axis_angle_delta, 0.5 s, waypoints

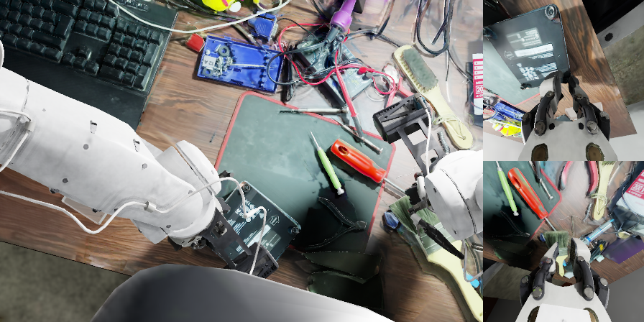R 398 -216 97, 22 0 -98, 65 -75 15, 22. L 245 75 54, -8 -15 -99, -82 58 -2, 10. Camera 184 5 1008, 18 5 -98, 26 -97 0

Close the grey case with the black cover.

right position: 0.0 0.0 0.0; rotation: -0.93 0.16 0.32 0.1; gripper: 2.2
left position: 0.0 0.0 -0.1; rotation: -0.15 0.31 0.94 0.2; gripper: 2.4
